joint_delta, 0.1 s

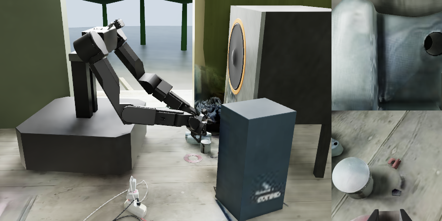R joints -29 4 24 -53 -10 25 32, 559 -35 161, 55 49 -68, 67 -75 0, 16. L joints 37 -4 -30 23 29 8 -39, 535 193 29, 31 0 -95, 0 -100 -1, 99. Camera 524 -1703 899, -10 93 -34, 99 11 0

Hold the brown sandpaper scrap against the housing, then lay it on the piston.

R500500500500500500500498 L496500499497502492502501
